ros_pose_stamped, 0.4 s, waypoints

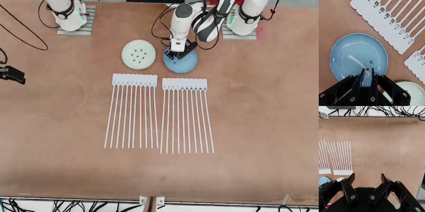R 579 -482 409, -9 0 -100, -3 -100 1, 89. L 228 104 37, -1 -3 -100, 66 -75 2, 28. Camera 860 20 1022, -31 1 -95, -2 100 1
right_pose: {position: {x: 0.5791, y: -0.4819, z: 0.4087}, orientation: {x: 0.999, y: -0.017, z: -0.045, w: 0.002}}
right_gripper: {position: 0.0888}
left_pose: {position: {x: 0.2277, y: 0.1044, z: 0.0369}, orientation: {x: 0.935, y: 0.354, z: -0.009, w: 0.014}}
left_gripper: {position: 0.0275}

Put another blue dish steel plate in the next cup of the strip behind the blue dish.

left_pose: {position: {x: 0.2216, y: 0.1070, z: 0.0168}, orientation: {x: 0.928, y: 0.372, z: -0.012, w: 0.013}}
left_gripper: {position: 0.0268}
